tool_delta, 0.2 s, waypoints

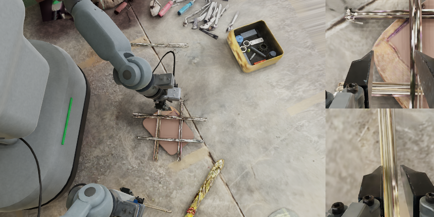R -107 911 -57, 21 98 -5, -26 1 -97, 16. L 30 891 299, 37 93 -2, -6 1 -100, 34. Camera 979, 0 95 31, 100 0 0

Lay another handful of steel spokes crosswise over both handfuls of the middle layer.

R501502499500500500484 L500500500500500500501
